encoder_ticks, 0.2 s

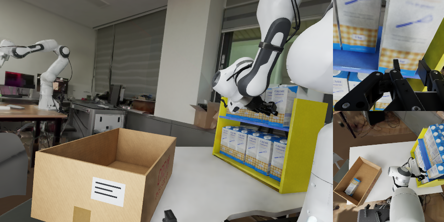R joints -17 8 4 -134 -89 114 -51, 477 -329 353, 2 -95 -32, -99 -8 15, 33. Camera -176 382 359, 96 -29 -7, -28 -95 12
1851,2143,2095,523,1035,3340,1471,33

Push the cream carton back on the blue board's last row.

1872,2185,2099,528,974,3274,1551,34
